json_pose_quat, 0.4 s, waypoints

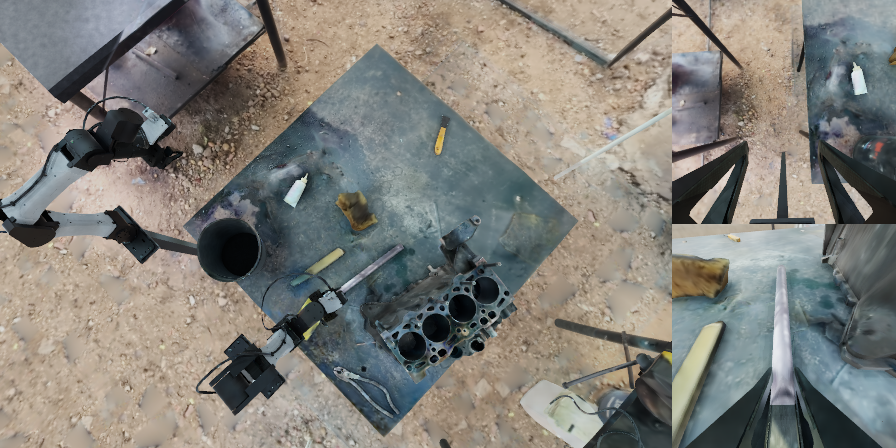R 363 -344 30, 83 -13 -55, -17 -99 -2, 22. L 324 299 263, 53 0 -85, -1 -100 0, 74. Camera 377 -316 1249, 11 11 -99, 70 -72 0
{"right": {"position": [0.363, -0.344, 0.030], "rotation": [0.030, 0.876, -0.078, 0.475], "gripper": 0.022}, "left": {"position": [0.324, 0.299, 0.263], "rotation": [0.000, -0.961, 0.003, -0.275], "gripper": 0.074}}

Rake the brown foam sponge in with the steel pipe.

{"right": {"position": [0.362, -0.342, 0.020], "rotation": [0.036, 0.878, -0.062, 0.474], "gripper": 0.000}, "left": {"position": [0.324, 0.299, 0.264], "rotation": [0.000, -0.962, 0.004, -0.274], "gripper": 0.073}}
